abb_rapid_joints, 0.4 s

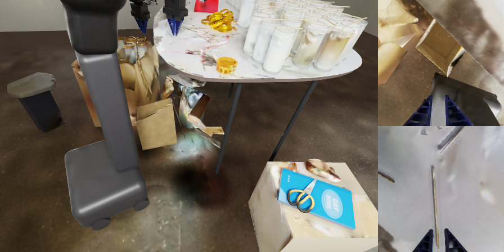R joints -111 -26 93 -90 78 -69 145, 316 44 42, 5 3 -100, 53 -85 0, 14. L joints -39 90 -56 -139 61 70 -1, 241 294 -20, 15 6 -99, 39 -92 0, 15. Camera -124 -853 387, 38 62 -69, 87 -48 5
T_ROB_R: MoveAbsJ [-111.4,-25.9,92.5,-90.4,77.5,-69.1,144.8], vmax, fine, tool0;
T_ROB_R: g_MoveTo 14.2;
T_ROB_L: MoveAbsJ [-39.1,90.4,-56.4,-138.8,61.0,69.6,-0.9], vmax, fine, tool0;
T_ROB_L: g_MoveTo 14.7;

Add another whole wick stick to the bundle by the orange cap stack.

T_ROB_R: g_MoveTo 14.6;
T_ROB_L: MoveAbsJ [-49.1,92.0,-48.6,-132.2,81.0,78.3,-6.1], vmax, fine, tool0;
T_ROB_L: g_MoveTo 15.0;
